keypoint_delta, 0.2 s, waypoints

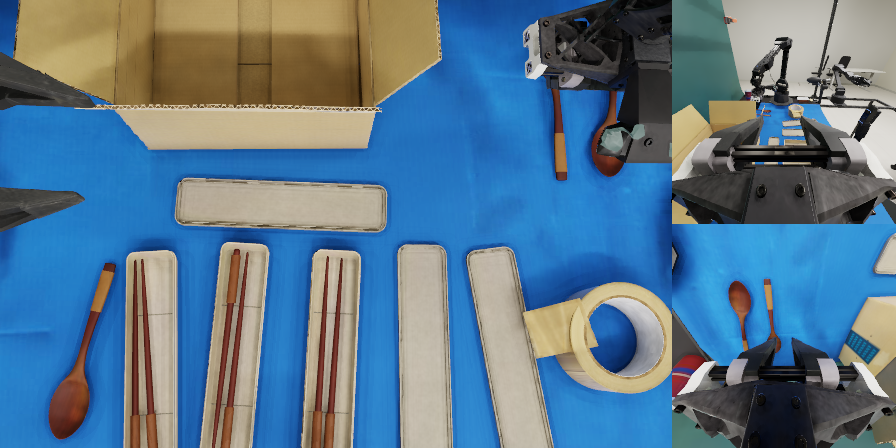R 252 593 282, -12 99 7, -99 -12 -2, 21. L -166 383 134, 100 1 -2, -2 -3 -100, 61. Camera 681, 2 98 21, 100 -2 0

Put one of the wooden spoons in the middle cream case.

R508517505516500495506503495 L500500500500500500500500500
